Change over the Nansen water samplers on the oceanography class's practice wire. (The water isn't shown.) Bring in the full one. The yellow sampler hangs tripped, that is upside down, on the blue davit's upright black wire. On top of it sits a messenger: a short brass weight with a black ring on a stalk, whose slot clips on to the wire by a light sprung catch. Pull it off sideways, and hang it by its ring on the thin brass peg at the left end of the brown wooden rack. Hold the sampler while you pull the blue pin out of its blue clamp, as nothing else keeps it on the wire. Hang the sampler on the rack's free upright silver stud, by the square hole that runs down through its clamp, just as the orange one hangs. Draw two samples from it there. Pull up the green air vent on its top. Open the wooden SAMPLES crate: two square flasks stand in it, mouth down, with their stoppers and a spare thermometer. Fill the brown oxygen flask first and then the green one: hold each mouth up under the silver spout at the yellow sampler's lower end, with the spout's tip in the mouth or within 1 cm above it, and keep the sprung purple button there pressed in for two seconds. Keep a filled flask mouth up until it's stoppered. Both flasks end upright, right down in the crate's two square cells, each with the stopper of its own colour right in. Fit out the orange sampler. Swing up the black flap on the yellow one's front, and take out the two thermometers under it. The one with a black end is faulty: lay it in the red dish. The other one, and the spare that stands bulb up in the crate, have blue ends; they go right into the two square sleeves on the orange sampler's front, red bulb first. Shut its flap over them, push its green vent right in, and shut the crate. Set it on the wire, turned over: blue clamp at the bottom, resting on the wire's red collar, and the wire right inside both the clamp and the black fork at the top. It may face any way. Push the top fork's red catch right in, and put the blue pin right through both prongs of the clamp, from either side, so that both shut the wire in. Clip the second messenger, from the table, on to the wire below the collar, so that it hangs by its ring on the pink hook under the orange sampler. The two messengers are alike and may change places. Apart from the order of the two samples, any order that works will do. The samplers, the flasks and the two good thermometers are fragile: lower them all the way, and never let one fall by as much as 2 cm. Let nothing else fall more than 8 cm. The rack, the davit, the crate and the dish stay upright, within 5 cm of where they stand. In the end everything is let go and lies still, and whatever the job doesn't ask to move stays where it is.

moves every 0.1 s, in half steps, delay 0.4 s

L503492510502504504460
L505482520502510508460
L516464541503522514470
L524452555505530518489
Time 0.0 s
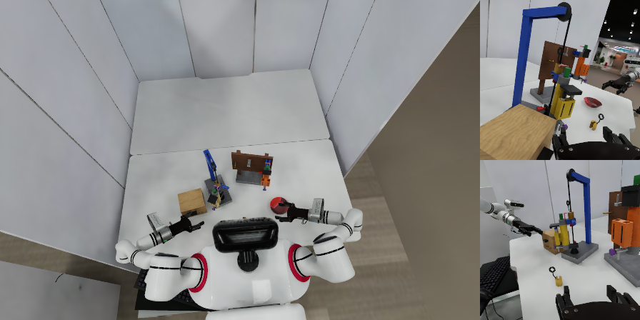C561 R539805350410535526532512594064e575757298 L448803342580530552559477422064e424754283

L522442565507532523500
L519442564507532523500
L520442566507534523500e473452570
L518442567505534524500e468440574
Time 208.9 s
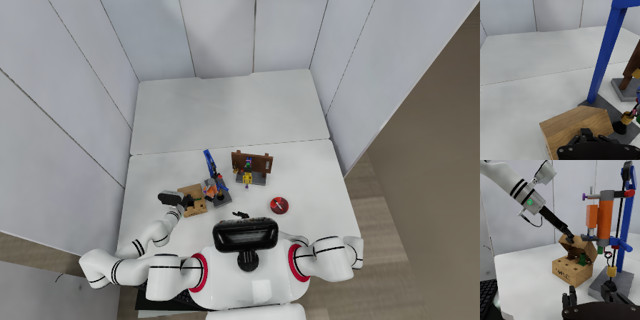C561 R484804342414526544545500589045e595750289 L435797367514565575598501481000e389723269

L511540463509500495500
L511528477509500495500
L508526485512502496500
L506530481507500496500
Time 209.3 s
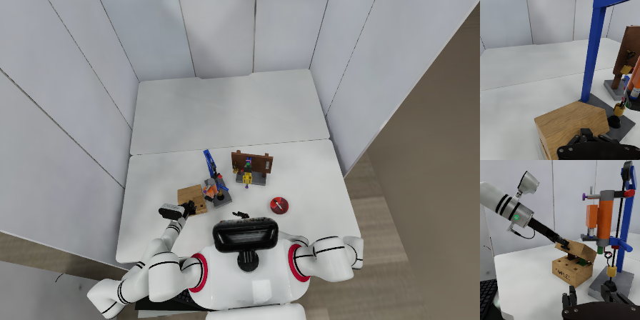C561 R484804342414526544545500589045e595750289 L437806358518556581598501478000e400734249

L510522488504500496500
L505518493505500497500
L502516495
L504512496503500496500
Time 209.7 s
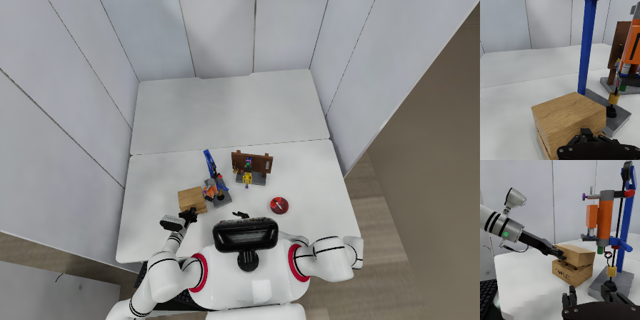C561 R484804342414526544545500589045e595750289 L438810355519550584597501477000e412740240

L504506498
L501508497
L503510496
L503512496
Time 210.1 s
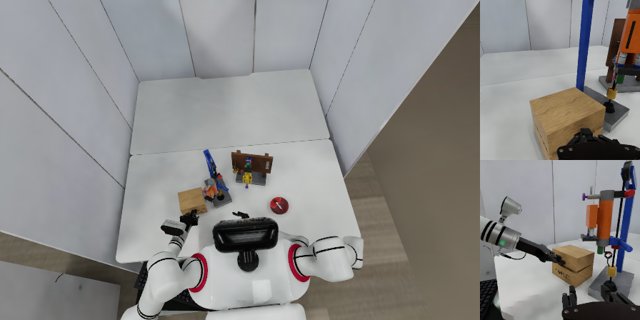C561 R484804342414526544545500589045e595750289 L438813353521548585597500477000e419744238

L501510497
L500504500
hold
hold
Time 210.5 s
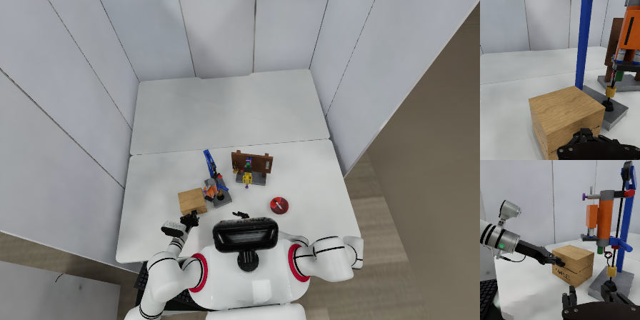C561 R484804342414526544545500589045e595750289 L439815353521547586597500477000e421744238

hold
hold
hold
hold
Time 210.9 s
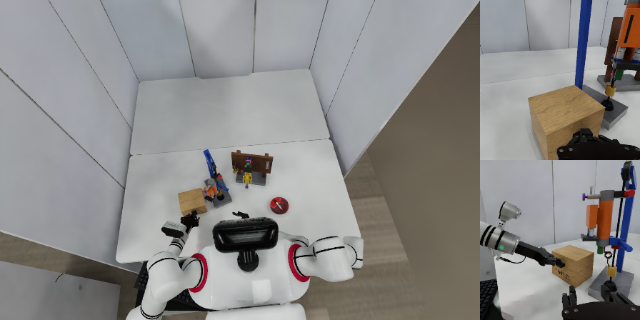C561 R484804342414526544545500589045e595750289 L439815353521547586597499477004e421744237

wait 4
L499496494498500501540
L496488488498500501540
L490468476501500502532
L489452465501500502512
L494454467
L491464473
L495478487
L500490496
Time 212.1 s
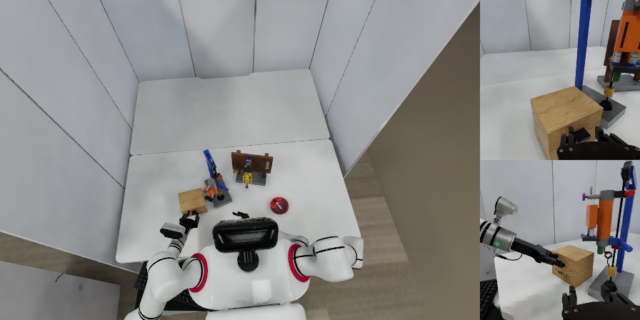C561 R484804342414526544545500589045e595750289 L438809348520548586597501477039e420740233

L504494500
L505494502
L504494503
L504494503
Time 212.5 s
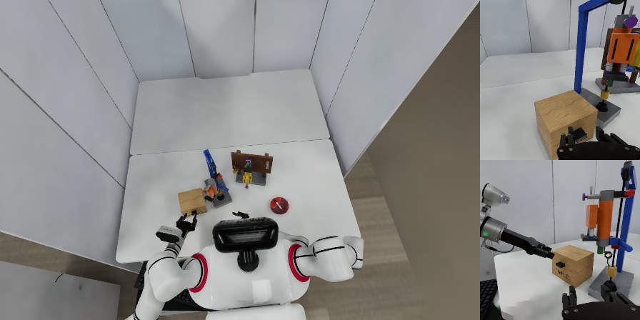C561 R484804342414526544545500589045e595750289 L436806345520548585597501477039e418736229

L504494503
L503496501
hold
hold
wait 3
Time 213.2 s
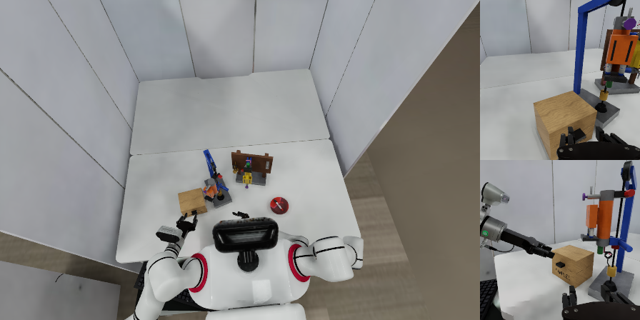C561 R484804342414526544545500589045e595750289 L437805345520548585597500477039e418736229

hold
hold
hold
hold
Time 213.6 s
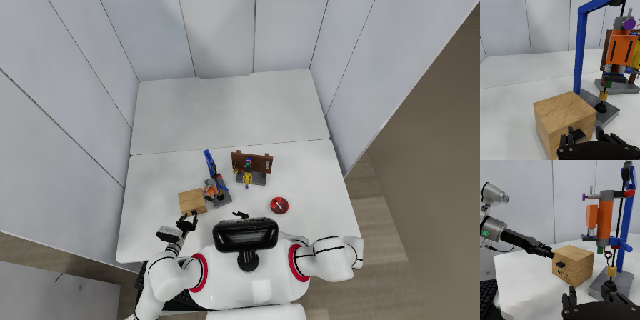C561 R484804342414526544545500589045e595750289 L437805345520548585597500477039e418736229

hold
hold
hold
hold
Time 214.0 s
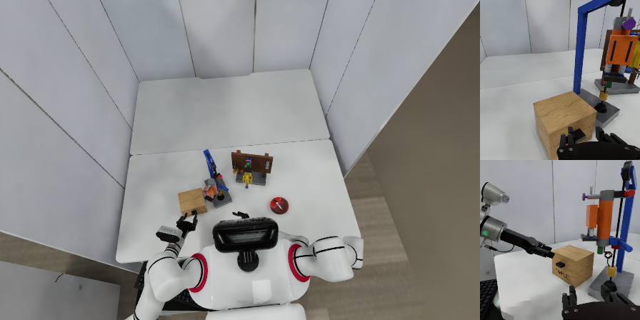C561 R484804342414526544545500589045e595750289 L437805345520548585597500477039e418736229

hold
hold
hold
hold
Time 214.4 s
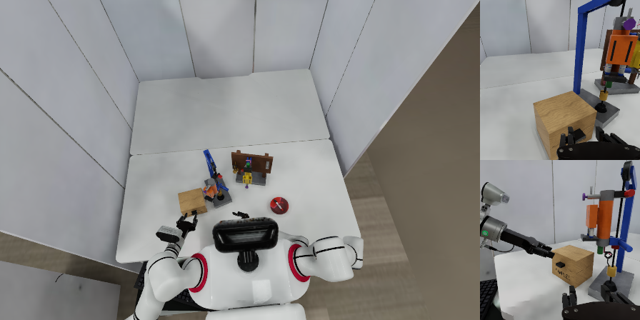C561 R484804342414526544545500589045e595750289 L437805345520548585597500477039e418736229

done
